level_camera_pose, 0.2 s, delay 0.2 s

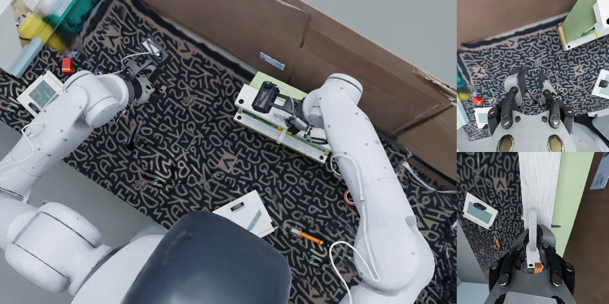R 155 1063 264, -24 97 11, 45 1 89, 13. L -168 1054 357, 45 79 42, 68 0 -74, 21. Camera 1272, 0 99 17, 100 0 0
R539766316476597511545501589013 L458764339545579542568500426021

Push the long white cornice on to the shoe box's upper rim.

R539766316477597511545501589029 L458764339545579542568500426022
